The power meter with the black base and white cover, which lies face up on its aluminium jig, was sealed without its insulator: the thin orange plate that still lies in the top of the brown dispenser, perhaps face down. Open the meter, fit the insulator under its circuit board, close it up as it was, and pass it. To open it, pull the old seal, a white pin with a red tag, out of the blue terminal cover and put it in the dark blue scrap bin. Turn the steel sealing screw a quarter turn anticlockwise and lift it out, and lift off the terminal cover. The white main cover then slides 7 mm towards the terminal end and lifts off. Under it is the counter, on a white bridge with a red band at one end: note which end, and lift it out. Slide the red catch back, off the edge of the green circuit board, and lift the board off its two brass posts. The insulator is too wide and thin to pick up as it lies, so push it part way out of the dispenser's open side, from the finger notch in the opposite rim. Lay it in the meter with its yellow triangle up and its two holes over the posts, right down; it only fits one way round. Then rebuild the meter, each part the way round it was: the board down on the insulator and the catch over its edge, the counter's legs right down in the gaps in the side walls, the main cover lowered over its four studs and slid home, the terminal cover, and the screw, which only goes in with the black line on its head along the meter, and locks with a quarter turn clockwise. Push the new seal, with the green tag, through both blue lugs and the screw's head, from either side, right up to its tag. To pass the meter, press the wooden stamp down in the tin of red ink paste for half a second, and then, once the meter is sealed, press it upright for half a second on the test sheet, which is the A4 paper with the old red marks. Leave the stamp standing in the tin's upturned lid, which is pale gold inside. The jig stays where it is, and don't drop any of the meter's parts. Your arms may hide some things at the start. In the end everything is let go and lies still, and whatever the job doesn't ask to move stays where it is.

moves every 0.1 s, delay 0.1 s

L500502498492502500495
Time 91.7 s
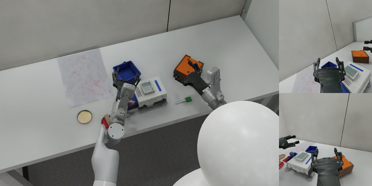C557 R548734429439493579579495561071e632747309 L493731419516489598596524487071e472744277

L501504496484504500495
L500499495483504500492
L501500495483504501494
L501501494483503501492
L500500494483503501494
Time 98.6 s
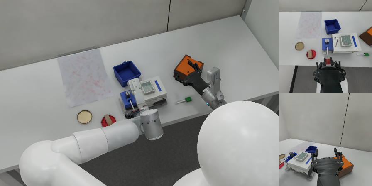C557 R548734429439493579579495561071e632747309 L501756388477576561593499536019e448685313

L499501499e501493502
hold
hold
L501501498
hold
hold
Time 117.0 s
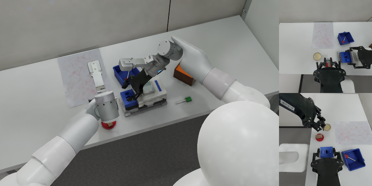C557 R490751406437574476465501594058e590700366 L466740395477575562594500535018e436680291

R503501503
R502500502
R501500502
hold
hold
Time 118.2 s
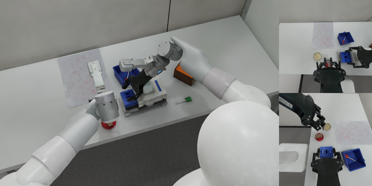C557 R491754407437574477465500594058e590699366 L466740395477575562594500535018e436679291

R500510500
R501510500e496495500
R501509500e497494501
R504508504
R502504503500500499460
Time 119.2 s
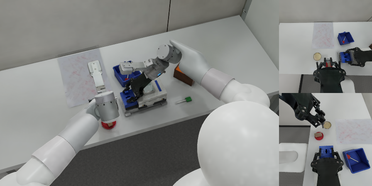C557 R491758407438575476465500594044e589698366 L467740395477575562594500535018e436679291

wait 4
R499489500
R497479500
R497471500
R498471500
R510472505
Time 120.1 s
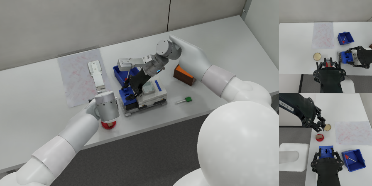C557 R490749407438575476464501593044e591695368 L467740395477575562594500535018e436679291

R521473509
R521480510e520485507
R523485510e521485506
R531490512
R536489515
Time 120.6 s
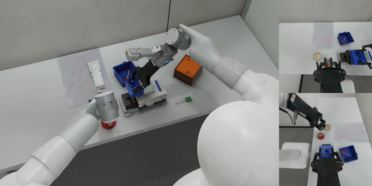C557 R501740411438574476464501593044e600690370 L467740395477575562594500535018e436679291

R522492509
R522495509
R529497509
R537497514e523489501
R524498509e515488501
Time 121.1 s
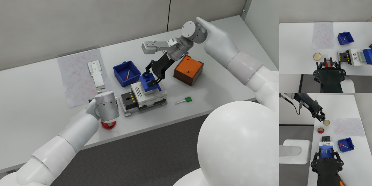C557 R515737415437574475464501593044e609688371 L467740395477575562594500535018e436679291

R525503511
R529506511
R536509514
R524508509
R522513508 L509501504
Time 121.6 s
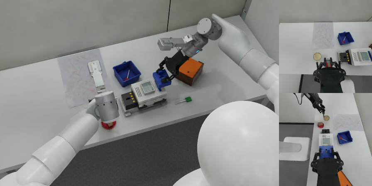C557 R528739421438574476465500594044e616686371 L467740395477575562594500535018e437679293

R525519508e506499499 L518502509
R531525511e506500499 L524503511
R522517509 L515502507
R515519505 L518502509
R514528504 L523503513
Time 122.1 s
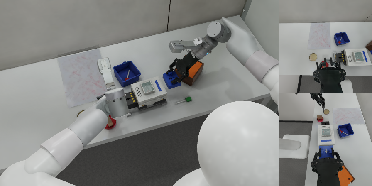C557 R538748424438574476464500593044e619688371 L475741400477575562594500535018e440680300

R517536505 L532504515
R510525503 L520503509
R505522501e489505500 L517504508
R502523501e487505500 L516504509
R504524501 L520504509
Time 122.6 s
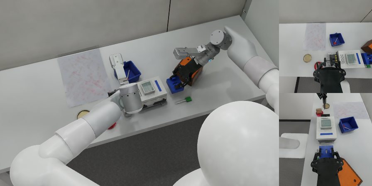C557 R543761426437574476464500593044e616692370 L487742406477575562594500535018e445681309

R502519500 L515503507
R502516500 L511503505499500500490
R501513500 L508503504
R501511500 L507502504
R500506500e491502500 L504502502
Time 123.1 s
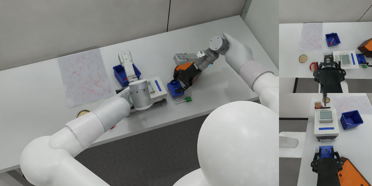C557 R544768426438575476465500594044e612695370 L492743408477576561594500534018e449681315

R500506500 L501503501
R501507501 L499505500e501496501
R500507500 L500506500e501496501
R500508499 L499505500
R499505499e490503499 L499503500
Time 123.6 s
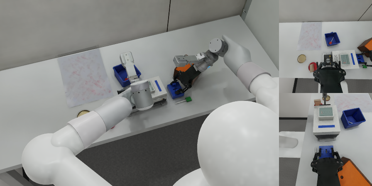C557 R544771426438575476465500594044e610697370 L493745409478576561594500534018e450681316

R499503499e492501500
Re494500500
Re494501500
Re494501500
Re494501500
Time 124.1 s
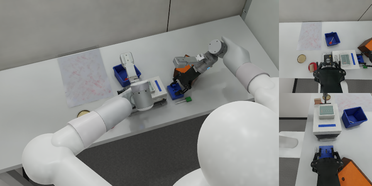C557 R544772426438574476465501593044e609697370 L493746408477576561594500534018e450681316

Re495501500
Re495502500
Re495502500
Re495502500
Re495502500
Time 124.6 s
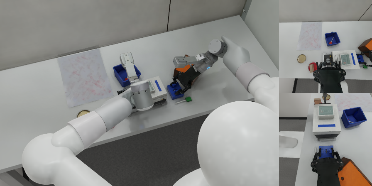C557 R543772426438575476465500594044e609697370 L493746409477576561594500535018e450681316

Re495501500
Re495501500
Re495501500
Re495501500
Re495501500
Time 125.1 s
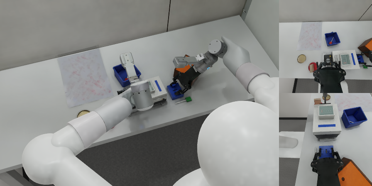C557 R543772426438574476465501594044e609697370 L493746409477576561594500535018e450681316

Re495501500
Re495501500 L499501500
Re495501500 L499502499
Re495501500 L500504499
Re495501500 L501506499
Re495501500 L501507500
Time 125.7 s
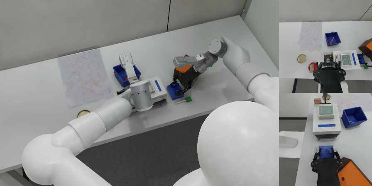C557 R544772426438575476465500594044e609697370 L492747408477576561594500535018e450682316

Re495501500 L501507500
Re495501500 L501507500
Re495501500 L500508500
Re495502500 L500508500
Re495502500 L500507499
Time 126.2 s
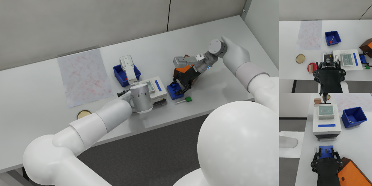C557 R544772426438575476464500593044e609697370 L493750408478576561594500535018e451683316

Re495502500 L500507500
Re495502500 L500507500
Re495502500 L500505500
Re495502500 L500502500
Re495502500
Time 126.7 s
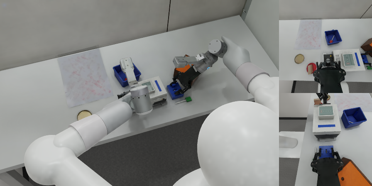C557 R543772426438574476465500594044e609697370 L493753408478576561594500535018e451684316

Re495501500
Re495501500
Re495501500
Re495501500
R500499501500499500514e495501500 L500500500500500500516
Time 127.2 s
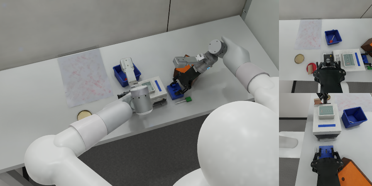C557 R544772426438574476465501594044e609697370 L493753409477576561594500535018e451684316

R500499501500499500514e495501500 L500500500500500500516
R499500500500500500513 L500500500500500500515
L501500500500500500505
R502500500
hold
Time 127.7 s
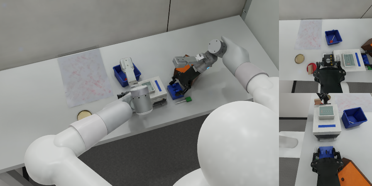C557 R543772426438574476464501593057e608697370 L493753409477576561594500535033e451684316

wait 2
L500492500
L500484500
L501483501500509500505
L501488502500517500505
L499491501501518500508
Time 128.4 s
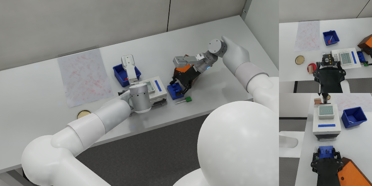C557 R544772426438575476464501593057e608697370 L494748409485576563597500523037e449681314

L501491501501518500506
L504492502500519500509
L504492503500519500506
R500492500 L505493504500518501509
R500484500 L505494504500518501506
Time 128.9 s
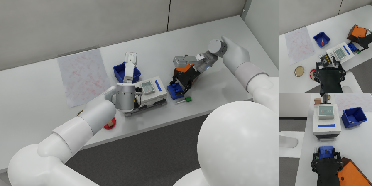C557 R543771425438575475464501593057e611695370 L497745409508576565599500487048e444678308

R504478506500508500490 L508495504500518500509e498501497
R506477510500516499490 L506496505500518500506e499502498
R514477518501518500483e540474498 L509498504500518499509
R517478523501517500489e527479497 L509498504500517500506
R516489517500511498493 L505498503500510501500
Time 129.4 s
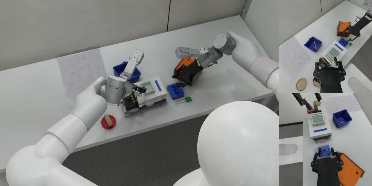C557 R547761432435576491487501599040e624687370 L503744411530576558589499455060e444677307

R513491519500511500488 L505498504500511501506
R515490526500515501489 L509499504500516500505
R514492521501512500493 L505498504500511500500
R514494521501512500488 L505499504500511500500
R516494527500515500489 L509499504500515500500
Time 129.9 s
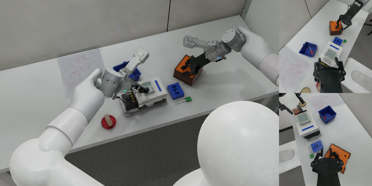C557 R553758442435576504508501600026e629684369 L506744412542576550577499436065e447675311

R514495522500511500493 L505499504500510501500
R514496522500512501492 L505499505501511501500
R517496528500516500493 L508499505501516500500
R515498521500512500495 L506499504500511500500
R513499518501510500500 L504500504500509500500
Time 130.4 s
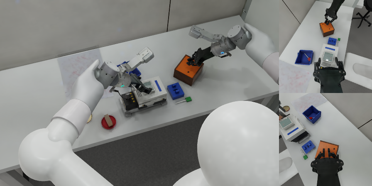C557 R561756454439577519530501595013e630684369 L510744413553576539560499420065e452674317

R514500521500512500500 L506500503500512500500
R516501521500512500500 L506501504500511501500
R508501512500507501500 L503502503500506501500
R505502509500505501500 L502502502500505500500e505507505
R506502510500506500500 L502503501500506500500e506507506
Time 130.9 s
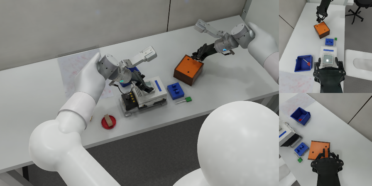C557 R566756462442577528544500590012e629685369 L512745414558576530546499411065e457674322

R506502510500506500500 L504502502500505499500
R505502508500505500500 L503501502500505500500
R504502507500505500500 L501502501500504500500
R503502507500504501500 L502502501500504500500
R503502506500504501500 L501502500500504500500
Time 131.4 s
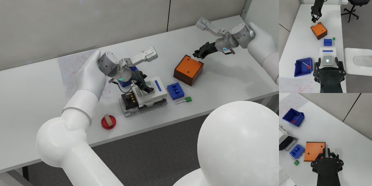C557 R569757466446577533552500585012e628686369 L514745415561576524538499408065e460676324

R504502506500504501500 L502501501500503500500
R503501504
R502501503
hold
hold
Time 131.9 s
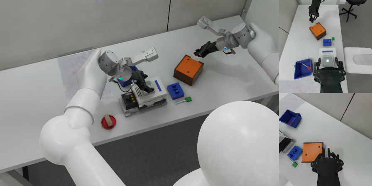C557 R570758468446577535555500584012e627687369 L514746415561576523536499407065e461677326

hold
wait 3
R499509501 L500512499500501500500
R499517503 L500523499
R499518500 L501520498
R499514498 L501510500
